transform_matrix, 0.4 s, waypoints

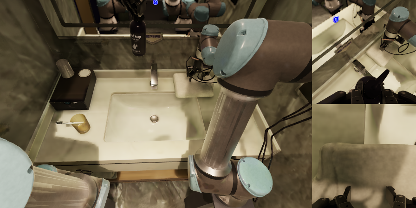R 579 -290 76, 0 0 -100, -5 100 0, 66. L 464 32 498, 31 -30 -90, -71 -71 0, 28. Camera -111 -1 763, 60 -5 -80, -4 -100 3
right matrix: -0.999 -0.047 0.003 0.579 -0.047 0.999 -0.003 -0.290 -0.003 -0.003 -1.000 0.076; gripper: 0.066
left matrix: 0.635 -0.709 0.308 0.464 -0.640 -0.705 -0.304 0.032 0.433 -0.004 -0.901 0.498; gripper: 0.028

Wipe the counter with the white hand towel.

right matrix: -0.999 -0.047 0.000 0.579 -0.047 0.999 -0.004 -0.291 0.000 -0.004 -1.000 0.068
left matrix: 0.635 -0.709 0.307 0.465 -0.641 -0.705 -0.303 0.032 0.432 -0.004 -0.902 0.498; gripper: 0.000
